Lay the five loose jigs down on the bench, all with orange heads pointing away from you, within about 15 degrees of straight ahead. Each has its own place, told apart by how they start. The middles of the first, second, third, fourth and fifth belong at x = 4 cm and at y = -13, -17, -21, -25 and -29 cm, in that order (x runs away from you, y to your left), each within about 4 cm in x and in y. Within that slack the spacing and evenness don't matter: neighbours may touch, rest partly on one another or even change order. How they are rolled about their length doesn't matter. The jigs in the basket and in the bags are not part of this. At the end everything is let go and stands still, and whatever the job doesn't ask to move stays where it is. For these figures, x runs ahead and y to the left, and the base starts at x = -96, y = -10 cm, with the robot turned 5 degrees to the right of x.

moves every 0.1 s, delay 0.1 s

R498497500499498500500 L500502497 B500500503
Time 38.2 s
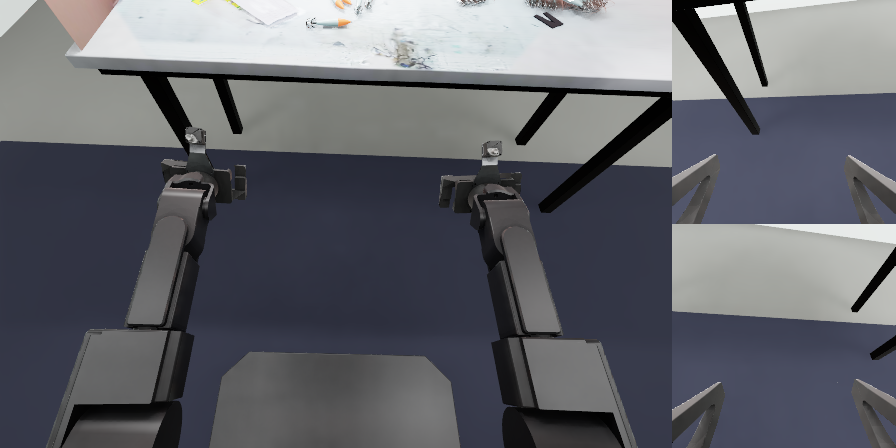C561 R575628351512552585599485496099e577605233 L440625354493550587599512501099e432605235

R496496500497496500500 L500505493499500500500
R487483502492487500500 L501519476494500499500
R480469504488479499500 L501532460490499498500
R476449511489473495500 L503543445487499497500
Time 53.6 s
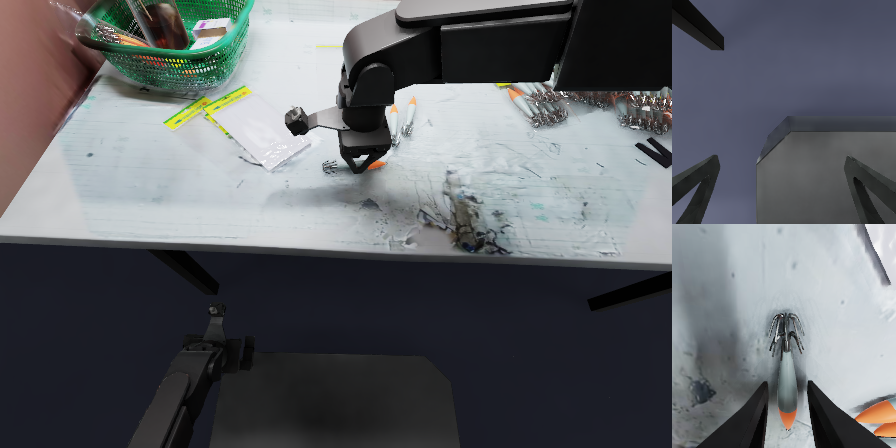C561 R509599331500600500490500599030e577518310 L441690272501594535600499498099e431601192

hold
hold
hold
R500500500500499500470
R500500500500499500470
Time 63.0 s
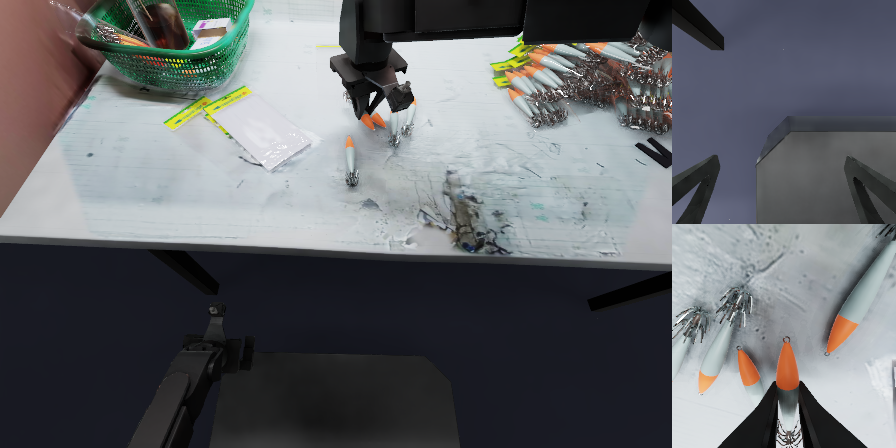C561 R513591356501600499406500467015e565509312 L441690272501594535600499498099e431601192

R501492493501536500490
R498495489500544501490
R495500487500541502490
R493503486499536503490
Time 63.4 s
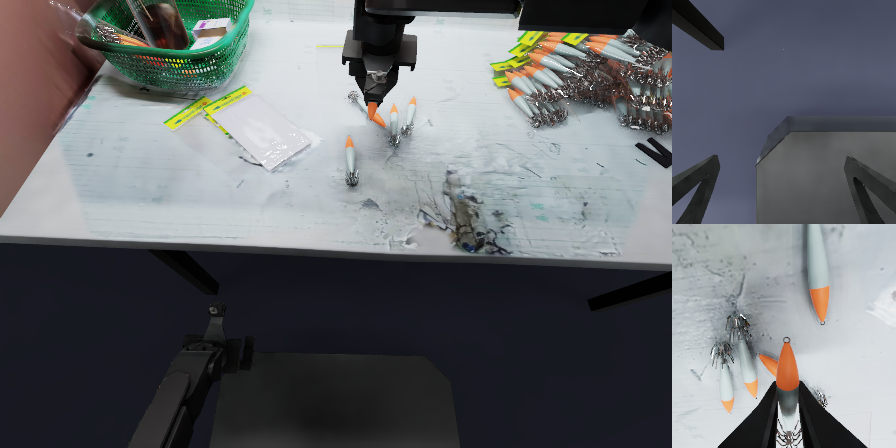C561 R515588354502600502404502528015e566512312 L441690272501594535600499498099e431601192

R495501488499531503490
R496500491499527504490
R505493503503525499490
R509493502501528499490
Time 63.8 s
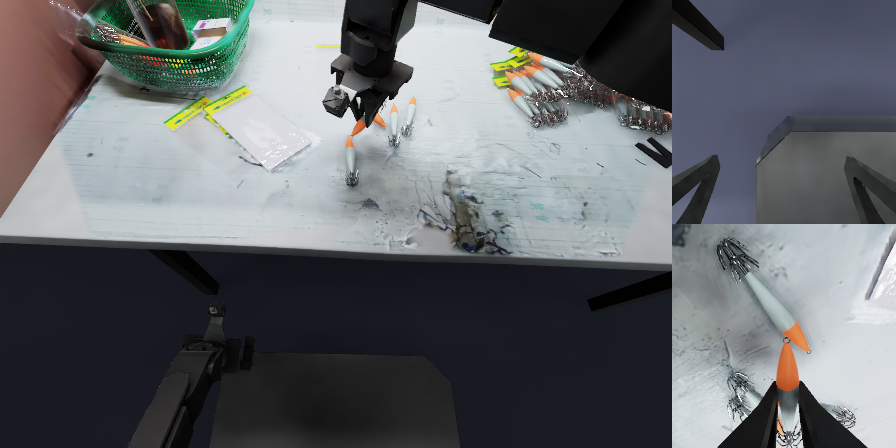C561 R511590346499600499420500560015e567518312 L441690272501594535600499498099e431601192

R513494504501529499490e505464498
R526497506502528493490e506458497
R529493506504525491490
R514496494501525497490
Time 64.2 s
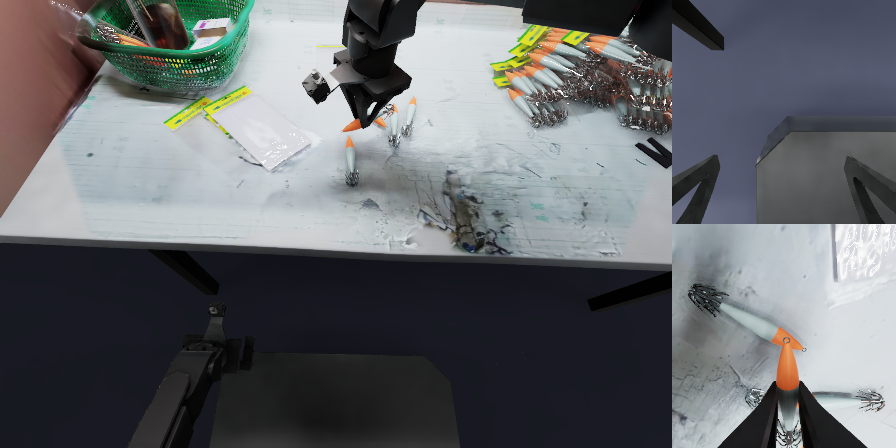C561 R512589346497600499449500586015e568511311 L441690272501594535600499497099e431601192

R510500488501529496490
R509497487500535498490
R511495487500540498490
R509495487500545499490e527502494
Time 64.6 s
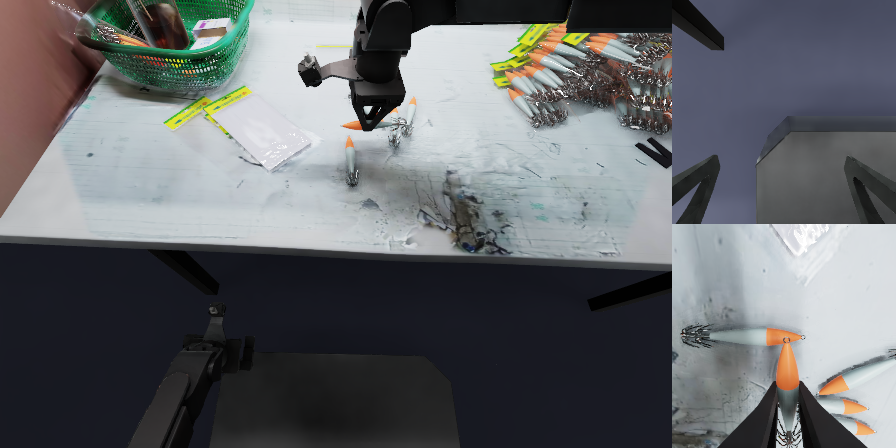C561 R514590344499600500511500599015e575508310 L441690272501594535600499498099e431601192

R506496484500546499490e521505495
R500496481499547502490
R499502477498546501490
R499502479498546501490
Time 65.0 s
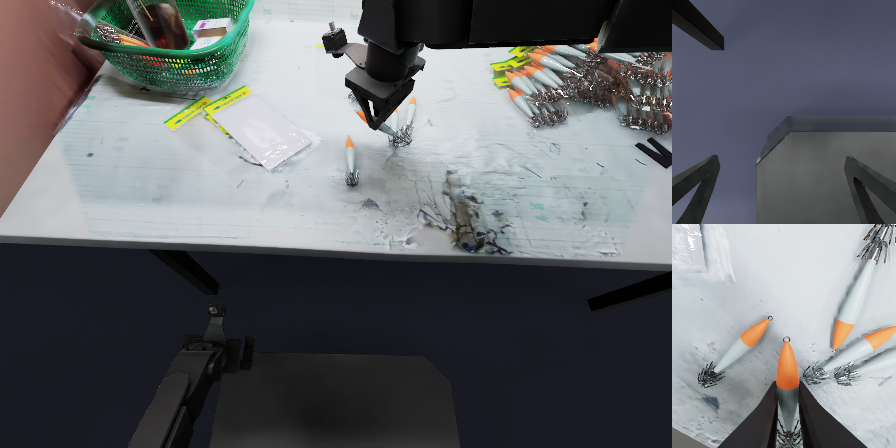C561 R517588343501600502572498570015e580509308 L441690272501594535600499498099e431601192

R498500482499543501490
R496500484499540502490
R492506486499525502490
R492513489499512502490
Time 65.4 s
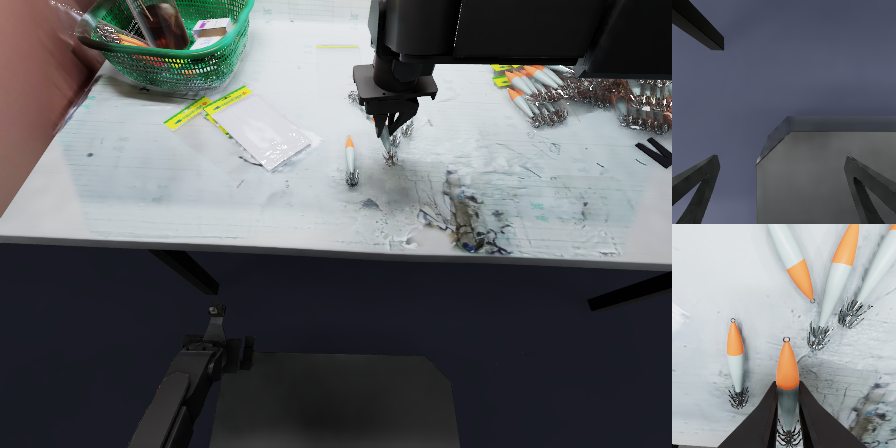C561 R519589338501600501599499510015e580516309 L441690272501594535600499497099e431601192

R497518493499506501490
R498521495
R499518497
R500514499
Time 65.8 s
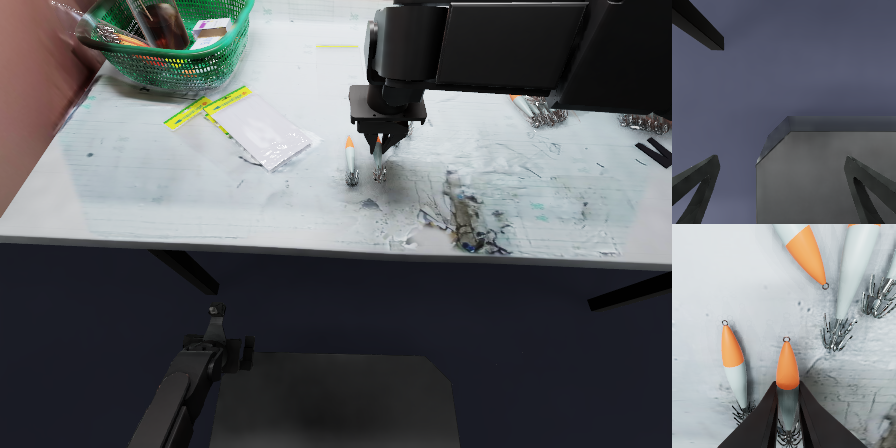C561 R518597335500600500600500502015e579524309 L441690272501594535600499497099e431601192

R500507501
R500502501
hold
hold
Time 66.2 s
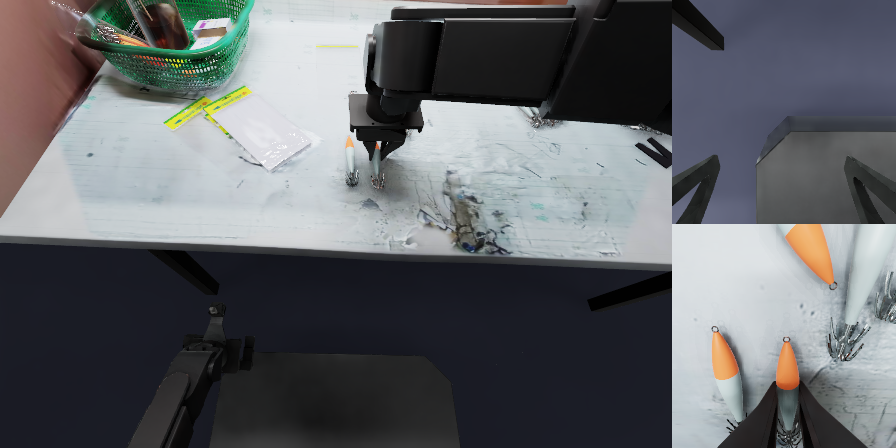C561 R517599336499600500600501502015e579526309 L441690272501594535600499498099e431601192

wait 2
R500500500500500500514
R500500500500500500509
R500492500500500499508
R500484500
R500473504
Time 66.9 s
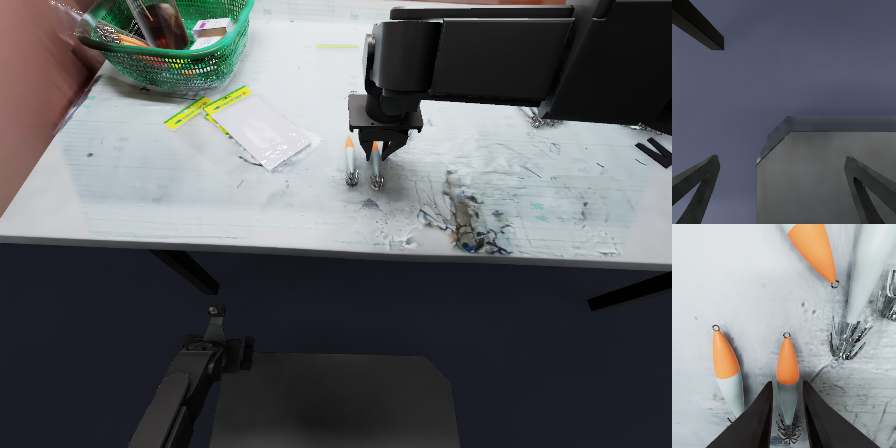C561 R517598335500600498600500501023e579524309 L441690272501594535600499498099e431601192

R502464509
R508472523502502501500
R515485535501504500500
R525495549501509499500
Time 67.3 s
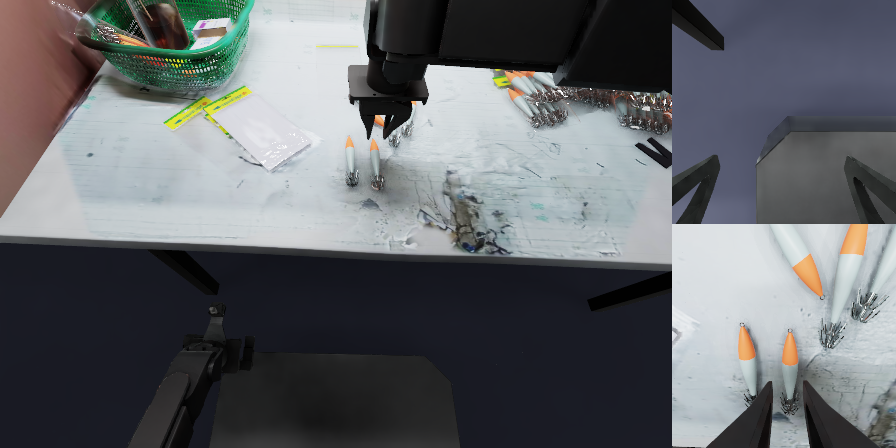C561 R517590340499600499600501503023e578519309 L441690272501594535600499497099e431601192

R529495558502510498500
R524498546501509499500
R516501533502507499500
R507504515501503499500
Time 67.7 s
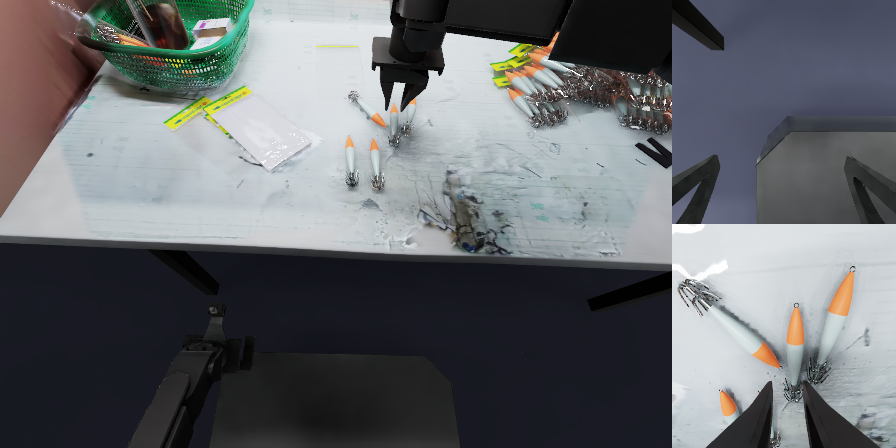C561 R526590358498600500600502492023e577517310 L441690272501594535600499497099e431601192

R503507505
R501505500
R501504499
R502503499
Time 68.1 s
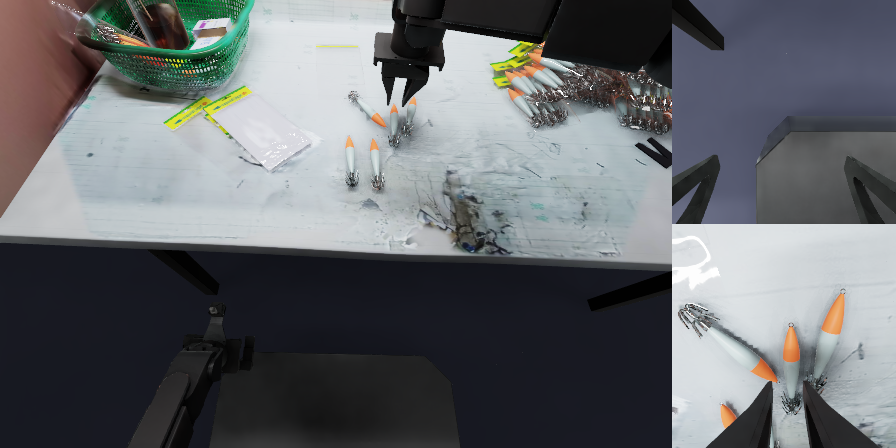C561 R527591360499600500600501491023e576517310 L441690272501594535600499497099e431601192

R502502499
R502503499
R502502499
R501502499
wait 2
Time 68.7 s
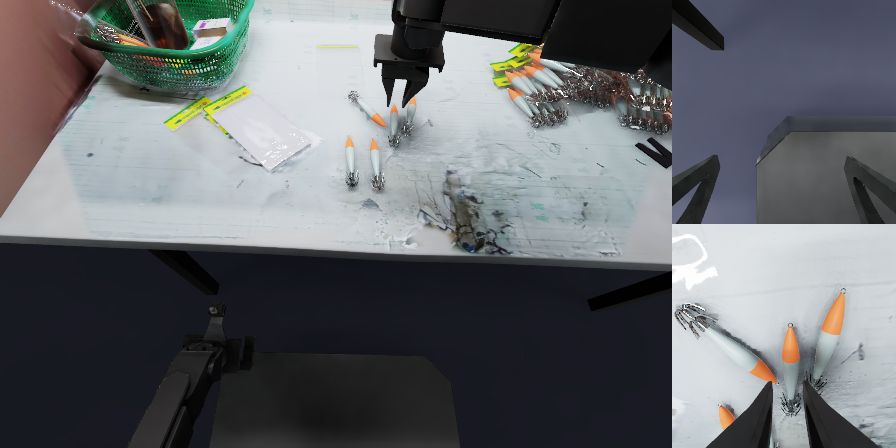C561 R527591360499600500600501491023e576518310 L441690272501594535600499498099e431601192

hold
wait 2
R502502502
R503505504
R504509503
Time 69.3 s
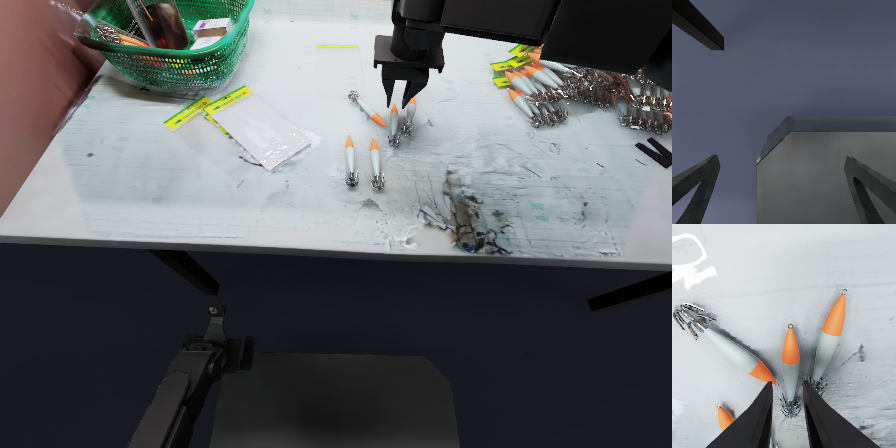C561 R527592360499600500600501491023e576518310 L441690272501594535600499498099e431601192

R502512502
R500514500
R500515500
R499511500
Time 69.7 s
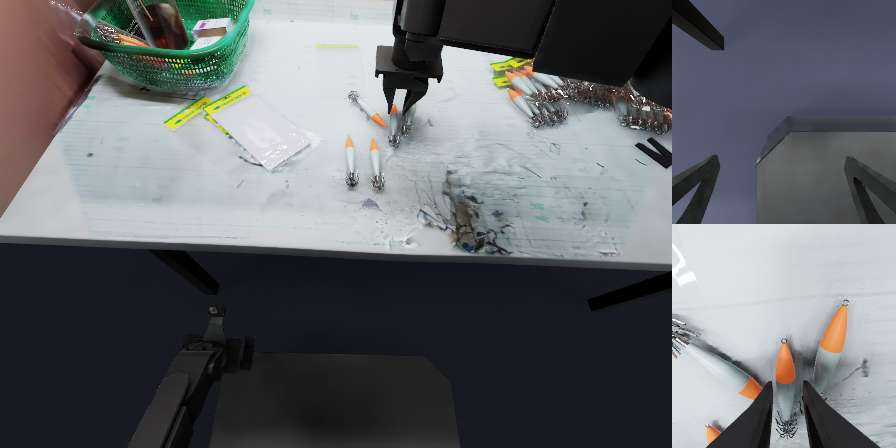C561 R528597361500600500600500491023e575521310 L441690272501594535600499497099e431601192

R499508500
R499502501
hold
R498499500
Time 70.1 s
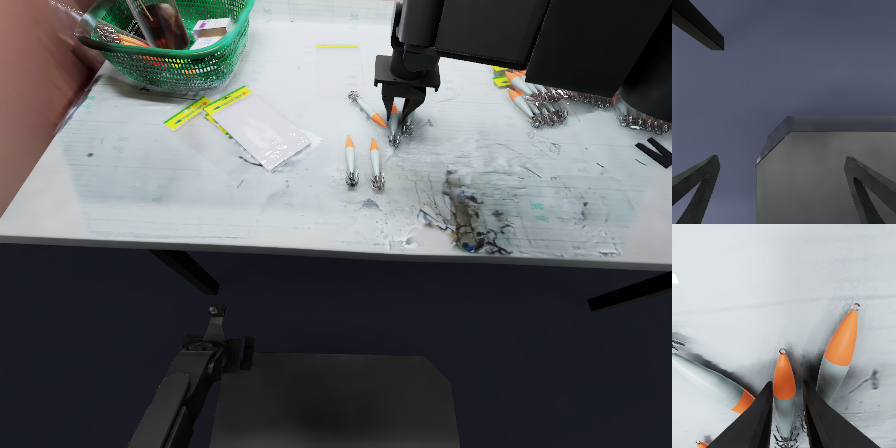C561 R528600361500600500600500491023e575523310 L441690272501594535600499497099e431601192

R498499500
R498499500
R498499500
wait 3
R500499501500500500477
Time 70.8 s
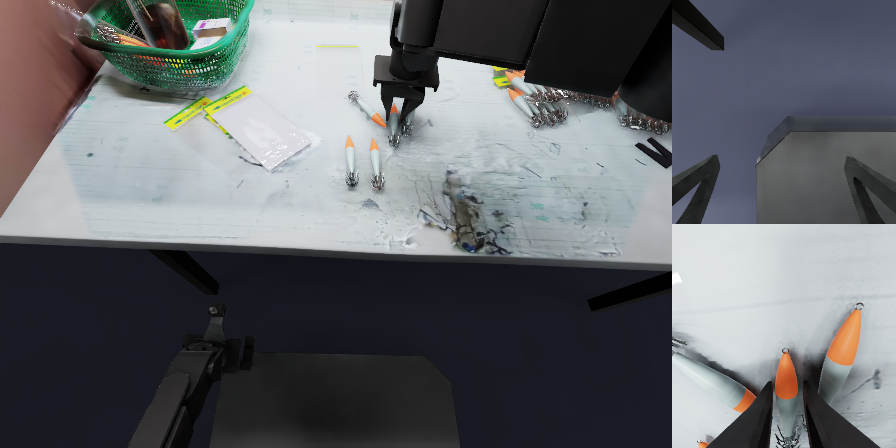C561 R528600360500600500600500491023e575523310 L441690272501594535600499497099e431601192

R500499500500500500477
R500499500500500500486
R500498500500500500486
R500491500500500500486
R499483500
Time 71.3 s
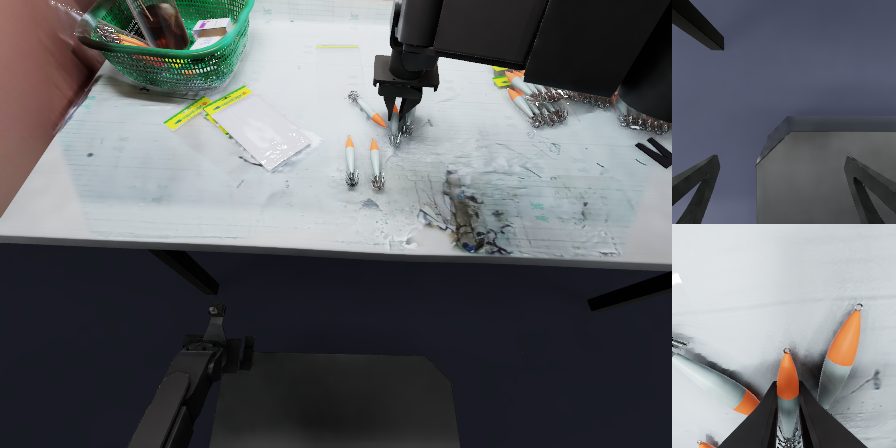C561 R528600360500600499600500491015e575522310 L441690272501594535600499498099e431601192

R501472499
R501461499
R509468485503496501490
R518482469502494501490
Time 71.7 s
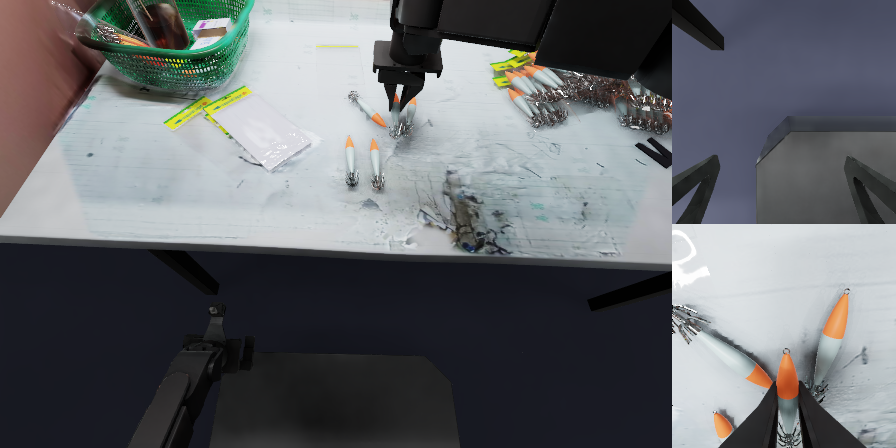C561 R528591358500600501600500492015e579518309 L441690272501594535600499498099e431601192

R524493453499492501490
R520496448499491501490
R511504459499492501490
R505511473499494501490
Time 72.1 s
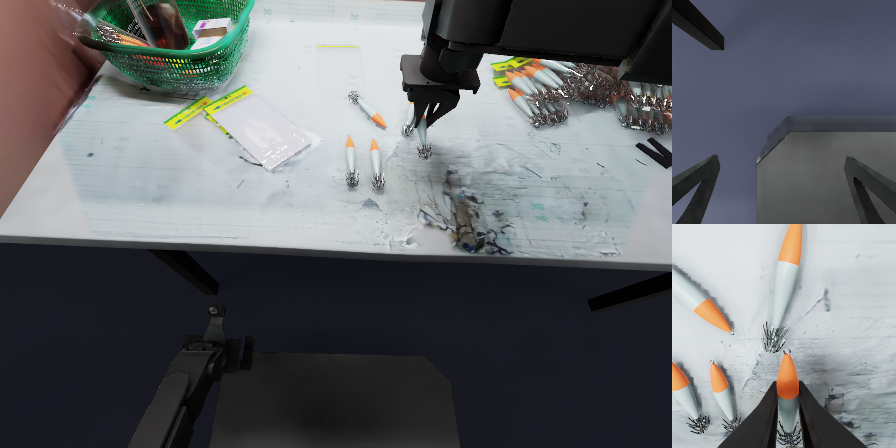C561 R536590344500600501600500499015e591517305 L441690272501594535600499497099e431601192

R502520486
R501525490
R502520495
R503515498
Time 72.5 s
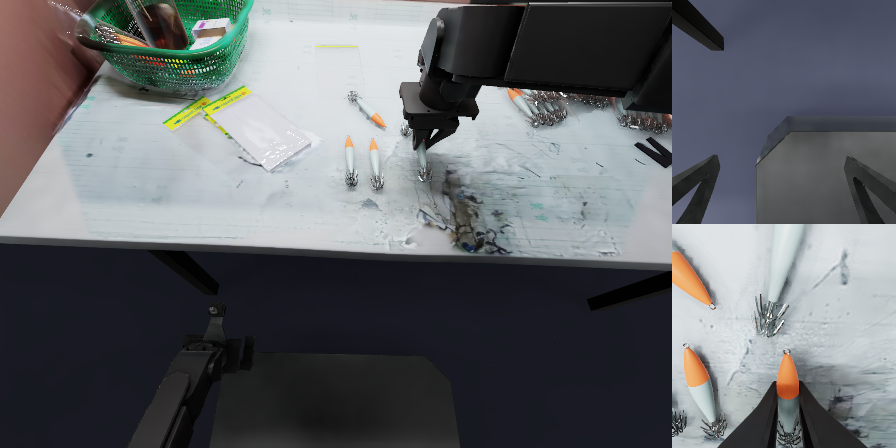C561 R536597339499600500600501503015e594521303 L441690272501594535600499498099e431601192

R504507501e502509498
R504503501
R502502499
R503502499
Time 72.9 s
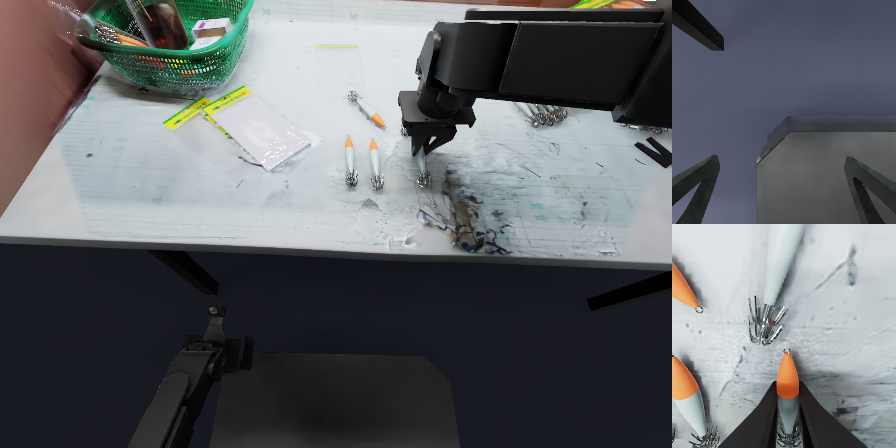C561 R536599339500600500600500503015e594524303 L441690272501594535600499498099e431601192

R503502499
R502502499
R502502499
R502502499
R502502499
R502501499500500500516
R501500500500500500516
R501492500500500500514
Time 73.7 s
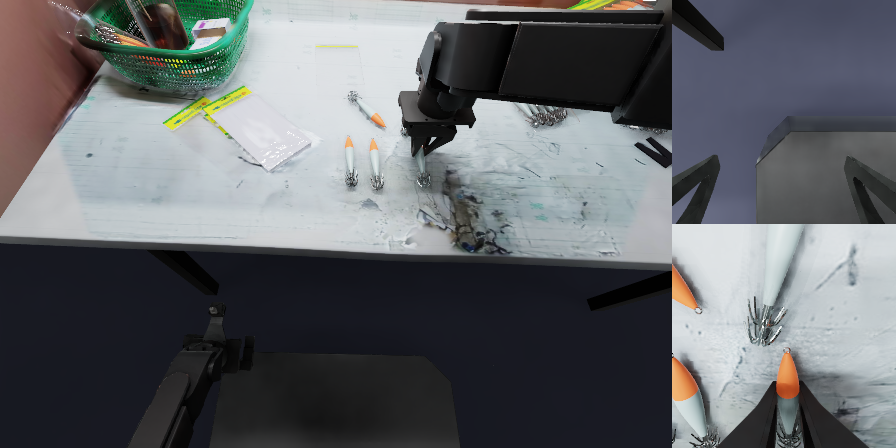C561 R536600339499600500600501503021e594524303 L441690272501594535600499498099e431601192

R501481502
R500470505
R498460510503501500500
R495467526503505500500
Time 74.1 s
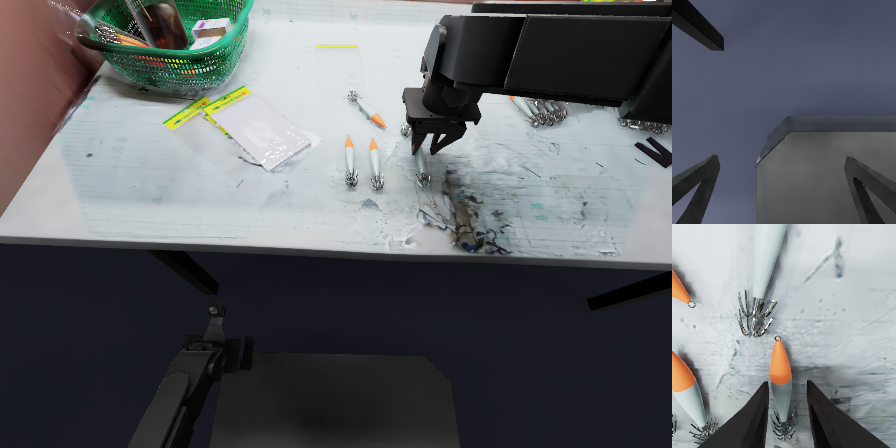C561 R538594339500600498600500500029e594522303 L441690272501594535600499498099e431601192

R493479539503509500500
R493488555503515500500
R491488562502517501500
R494491552502514501500
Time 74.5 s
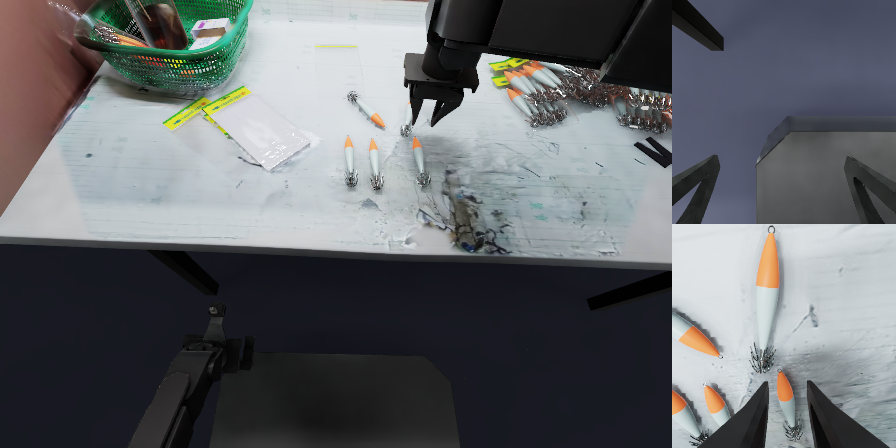C561 R537592355500600498599500484029e587519306 L441690272501594535600499498099e431601192

R497495537503511500500
R498499519502505500500
R498501509
R495501502
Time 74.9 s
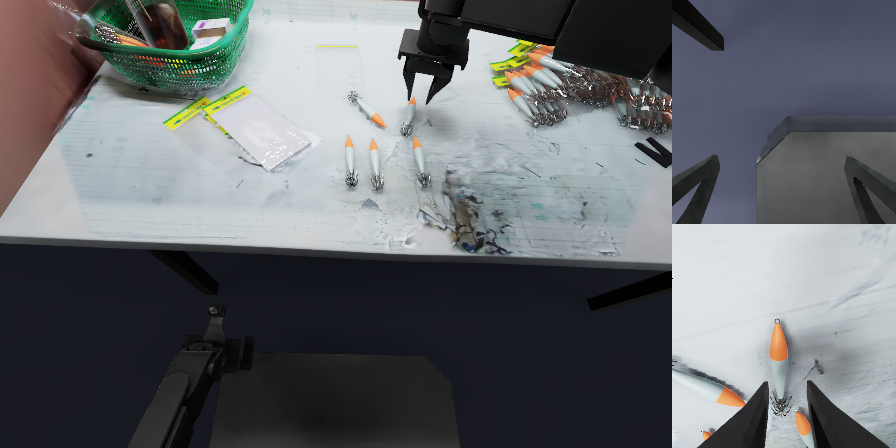C561 R538592364500600500597500474029e580520309 L441690272501594535600499498099e431601192

R493499500
R493496502
R493495502
R493495502
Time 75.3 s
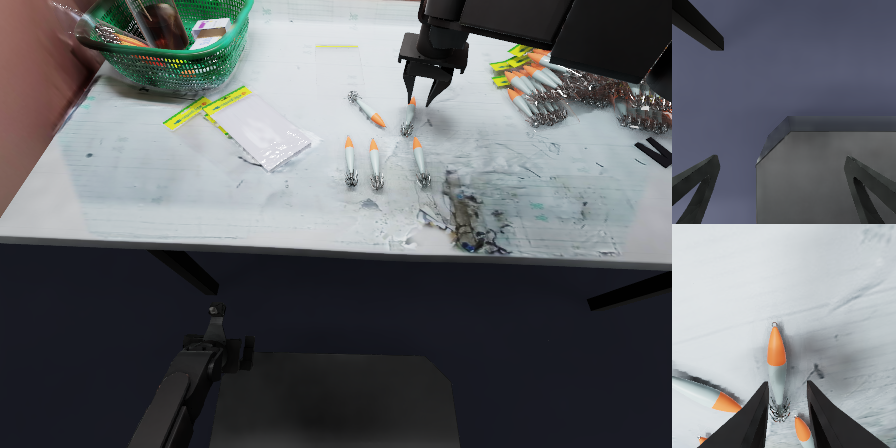C561 R538594364500600499597499474029e579520309 L441690272501594535600499498099e431601192

R494495502
R497495502
R499496502
R500498501
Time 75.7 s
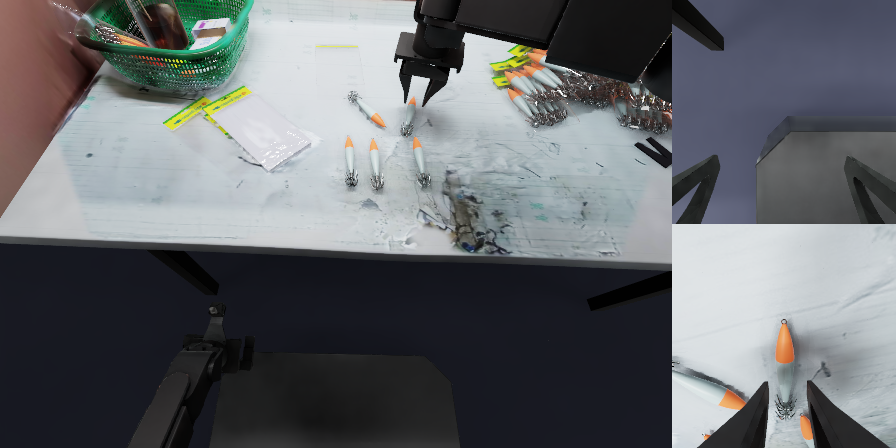C561 R536593364500600500597500475029e578520309 L441690272501594535600499498099e431601192

R500498501
R500498501
R500498501
R500498501
hold
R500498501
R500498501
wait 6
R499503500
R499507501500501500500
R499514500
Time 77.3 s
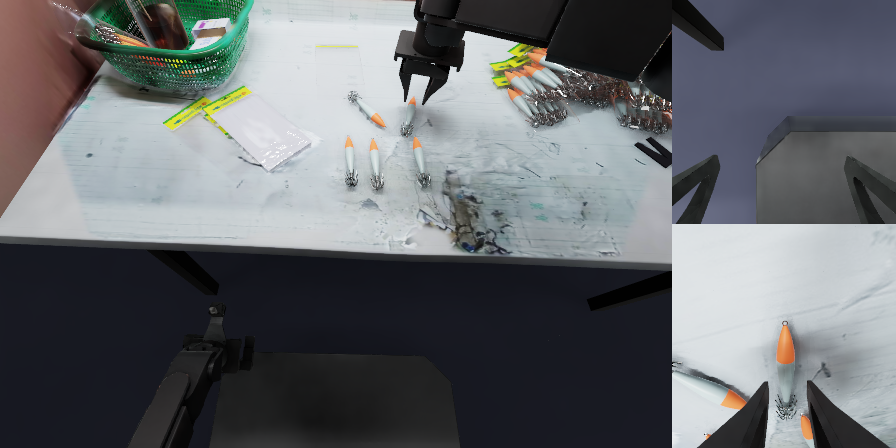C561 R536593365500600500597500475029e578520309 L441690272501594535600499498099e431601192

R499520498
R500523495
R501522493
R501515494
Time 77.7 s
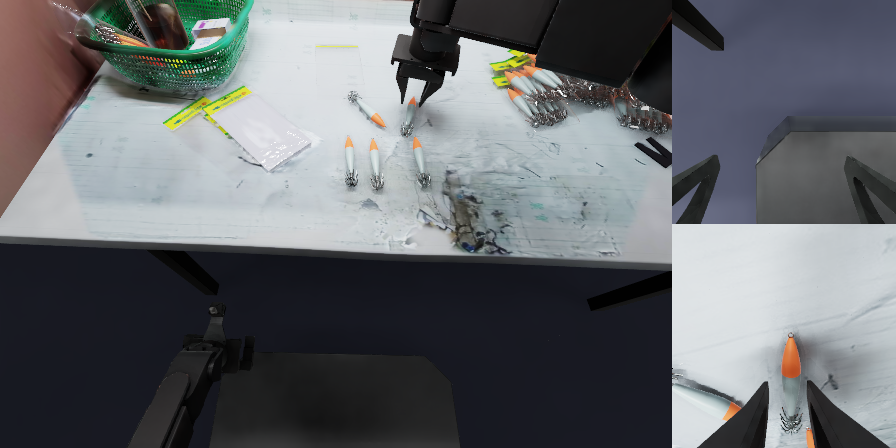C561 R536596366500600502597501474029e577522310 L441690272501594535600499498099e431601192

R501510496
R500509495
R500509495
R500509495
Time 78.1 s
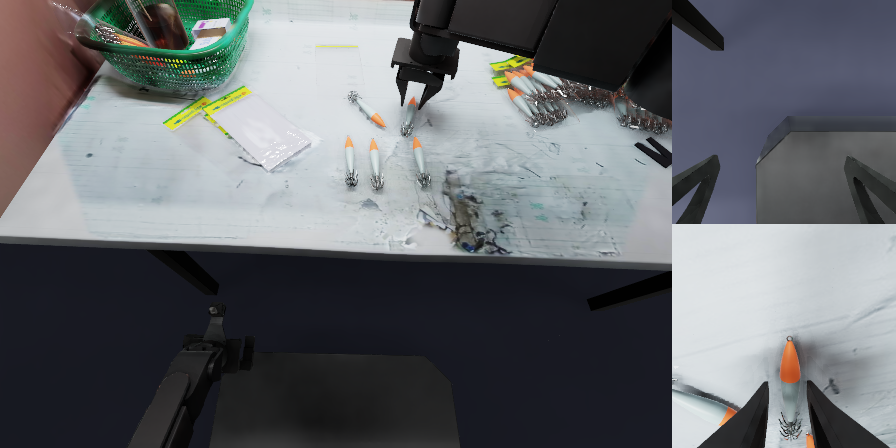C561 R536597366500600501597501474029e577523310 L441690272501594535600499498099e431601192

R500509495
R500508496
R500504497
hold
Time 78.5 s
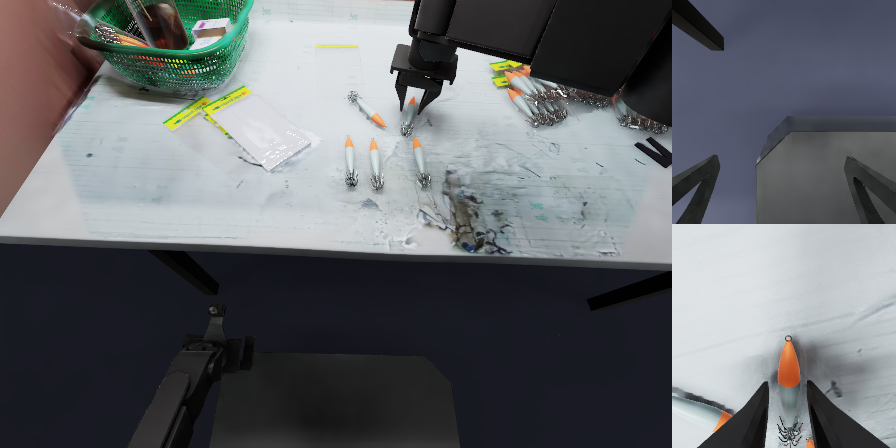C561 R536599365500600500597500474029e577524309 L441690272501594535600499498099e431601192

hold
hold
R500500499500500500471
R500500499500500500471
R500500500500500500484
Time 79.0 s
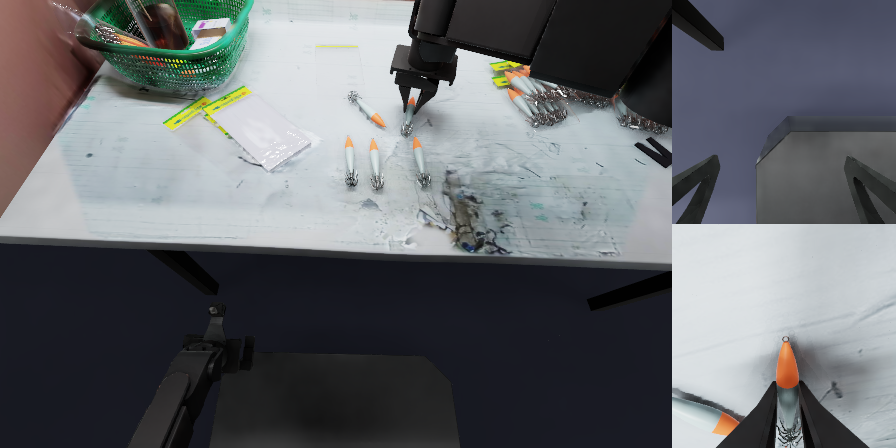C561 R536599365500600500596500474015e577524309 L441690272501594535600499498099e431601192

R500500500500500500486
R500493500500501500486
R500486500500500500486
R500475500
R500466500
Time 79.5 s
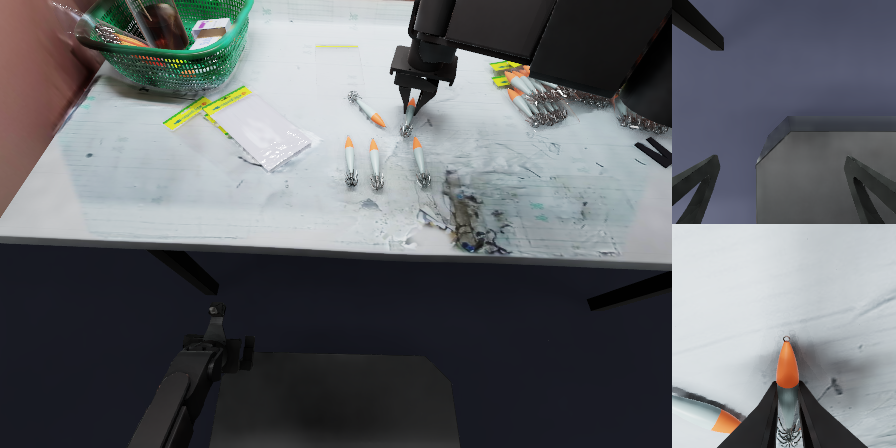C561 R535599364500600498596500473015e578524309 L441690272501594535600499498099e431601192

R509466493503495500490
R515476482502492500490
R523490461501488500490
R524493450501484499490
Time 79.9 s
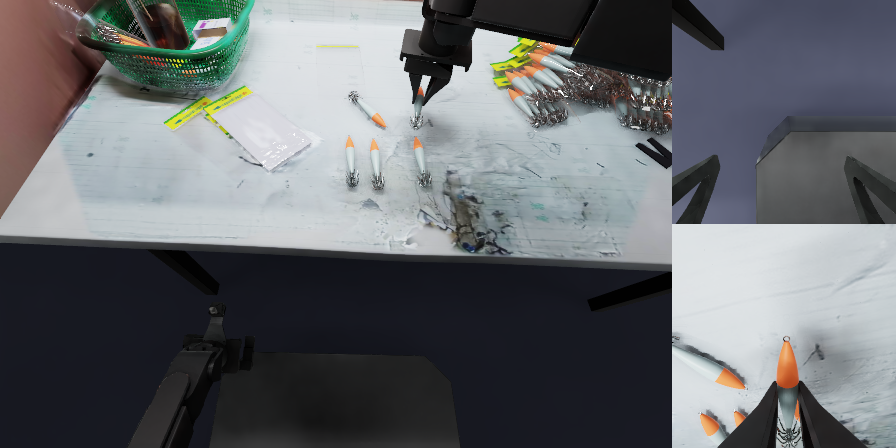C561 R538590358499600500598501480015e585519307 L441690272501594535600499498099e431601192

R522494449500483499490
R518495456501485500490
R510501473502490500490
R506507485501494499490
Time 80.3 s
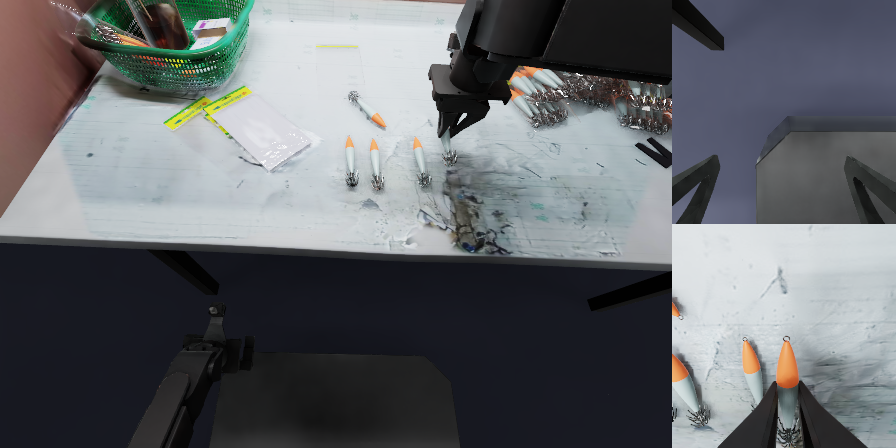C561 R546591340498600499600502498015e601518299 L441690272501594535600499497099e431601192

R503515494
R501522495
R502521496
R502515498
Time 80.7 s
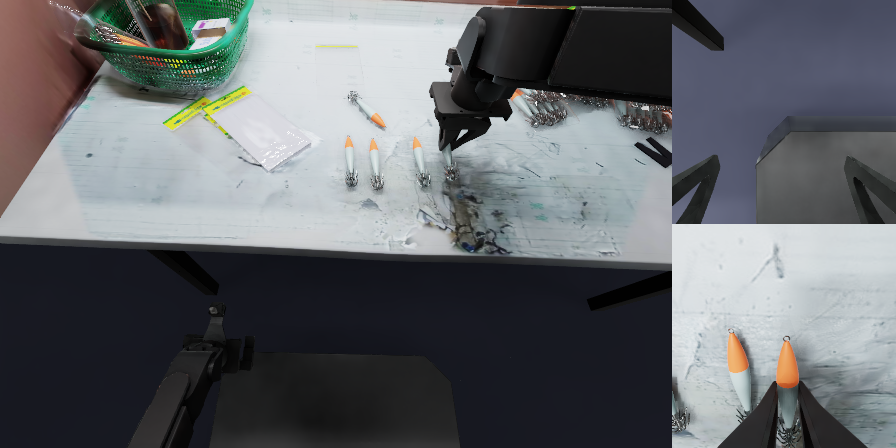C561 R547596337499600500600501502015e603520298 L441690272501594535600499498099e431601192

R502506503
R502502502
R502501502
R502501502
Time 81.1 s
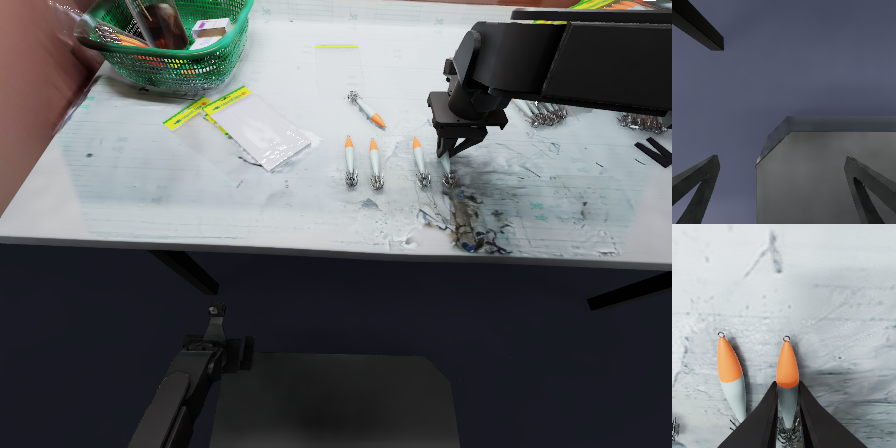C561 R547598337499600500600501502015e603522298 L441690272501594535600499498099e431601192

R502501501
R502501501
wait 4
R500499501500500500516
R500499501500500500516
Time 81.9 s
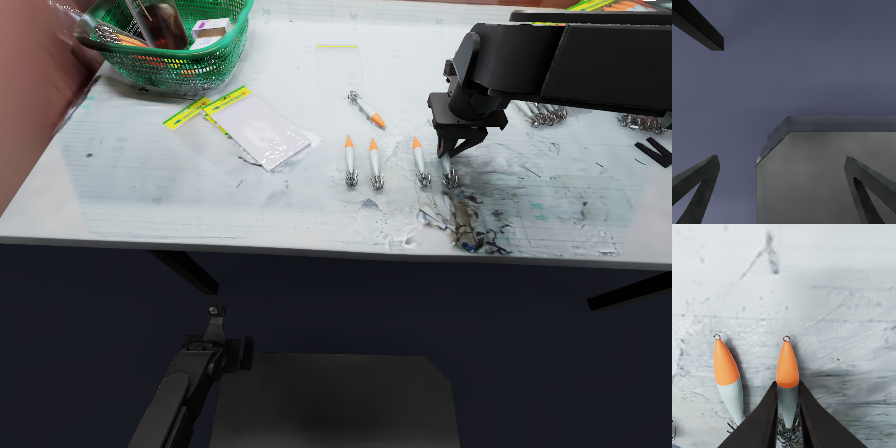C561 R547599337499600500600501502015e603522298 L441690272501594535600499498099e431601192

R500491501500500500514
R500483500
R497473503501498501500
R494464507502497501500
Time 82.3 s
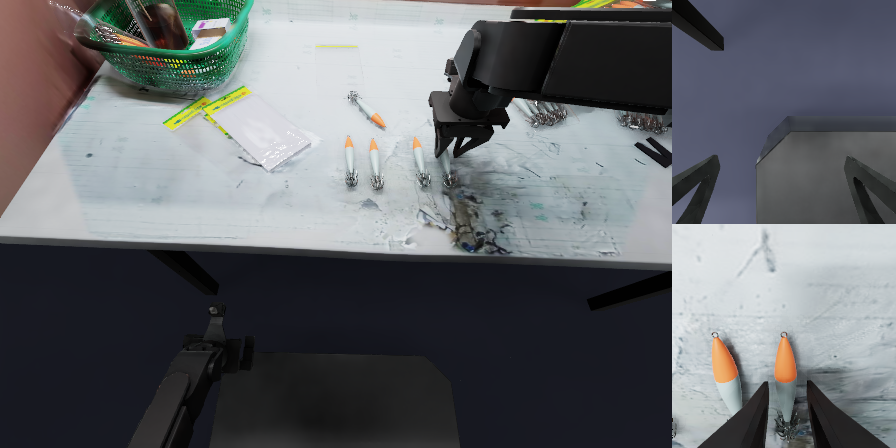C561 R548597337500600498600500502029e602521299 L441690272501594535600499498099e431601192

R481473517502489501500
R468485525502481501500
R457495537501477499500
R454494546501474499500
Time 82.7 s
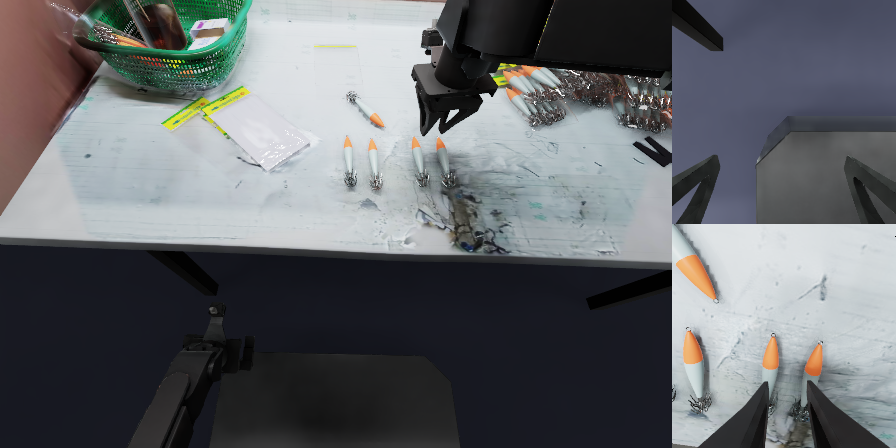C561 R537590343498600498597502524029e595515302 L441690272501594535600499497099e431601192

R457492550503477499500
R462492549503480499500
R478498537502488499500
R489502527502495500500
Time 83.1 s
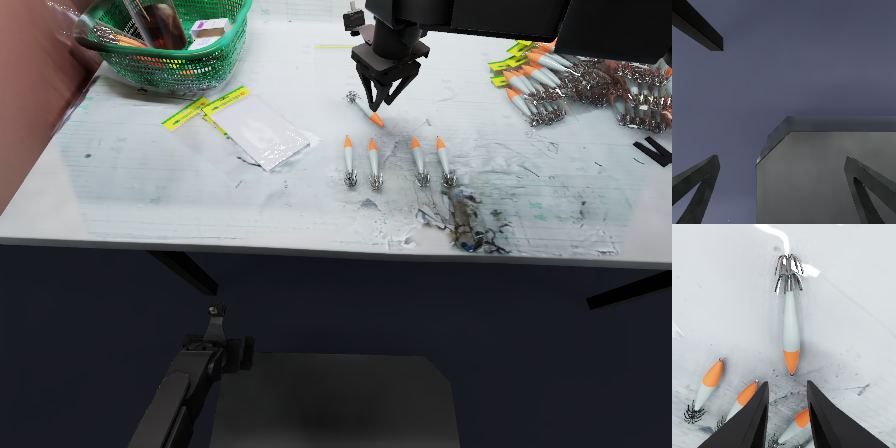C561 R516590360498600499580502560029e574515310 L441690272501594535600499498099e431601192

R500506513e486496502
R505508506e492496501
R506504502
R499495504
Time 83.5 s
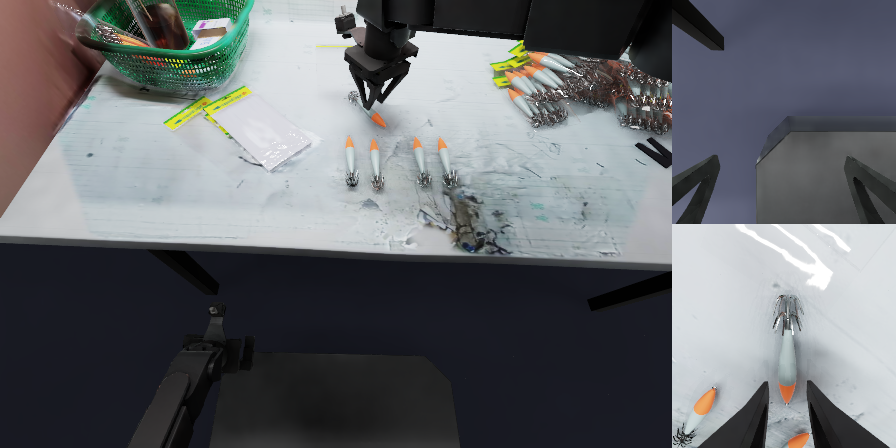C561 R517594363499600498579502561029e569515311 L441690272501594535600499498099e431601192

R498494503
R499494503
R499494502
R499494502
R499494502
R500495502
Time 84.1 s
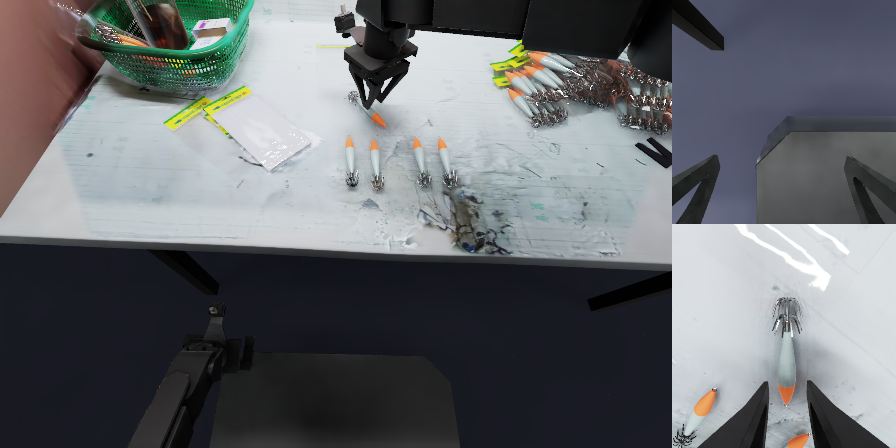C561 R517593363499600499579501561029e568515311 L441690272501594535600499498099e431601192

R500497501
hold
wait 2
R499503500500502500500
R498507501500503500500
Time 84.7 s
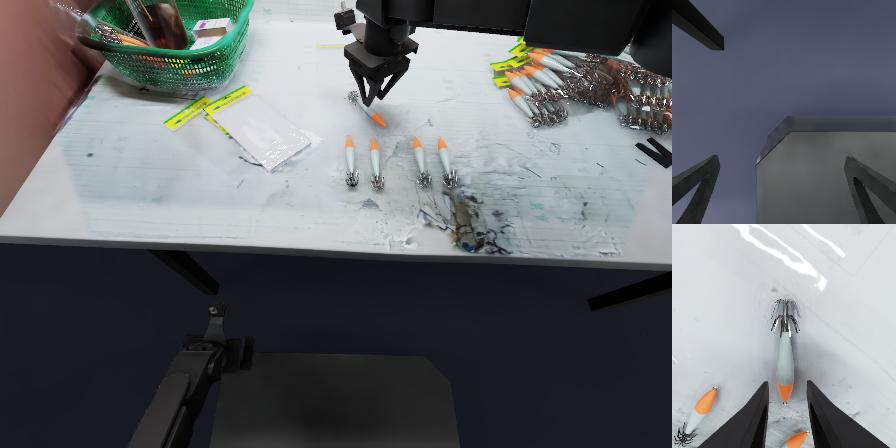C561 R517593364499600500580501560029e568514311 L441690272501594535600499498099e431601192

R497514499
R497521498
R499523496
R501522495
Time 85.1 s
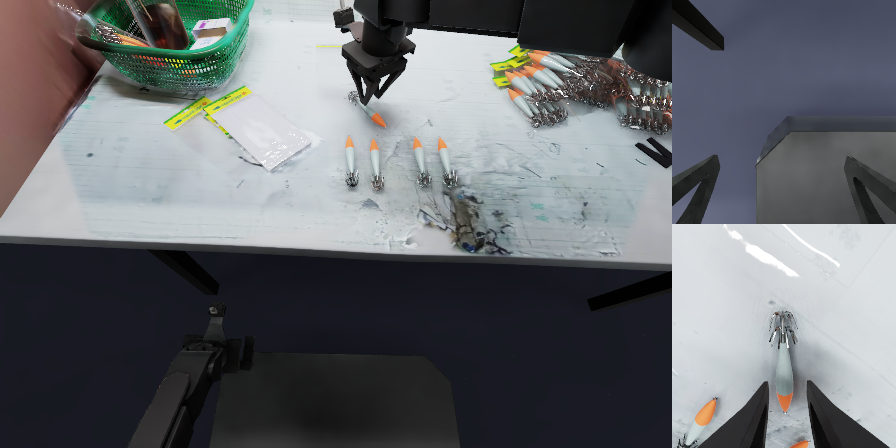C561 R516594365498600502580500559029e567515312 L441690272501594535600499498099e431601192

R501515496
R501511497e494502501
R501510497e495502501
R501507497
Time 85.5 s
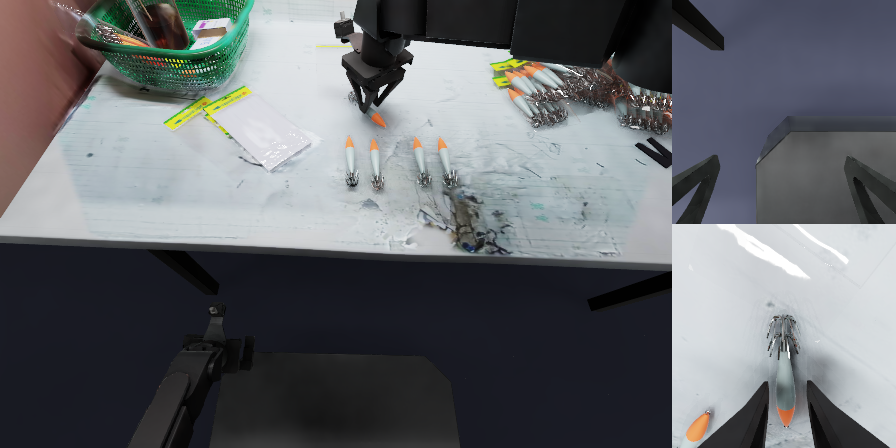C561 R516598364498600500581501559029e566517312 L441690272501594535600499498099e431601192

R500505498
R500505498
R500503499
R500503499
R500503499
